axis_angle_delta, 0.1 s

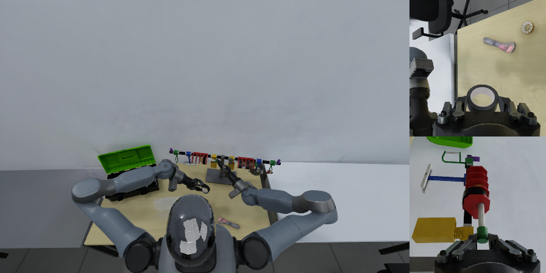R 529 -111 299, 80 59 8, -9 0 100, 18. L 363 -24 238, -6 -73 -68, 4 68 -74, 52. Camera -111 -51 1242, 68 2 -74, 0 -100 -3

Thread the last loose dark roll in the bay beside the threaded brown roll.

right position: 0.0 0.0 0.0; gripper: 0.0
left position: 1.8 0.3 3.3; rotation: -0.04 -0.88 -0.48 9.5; gripper: 1.1
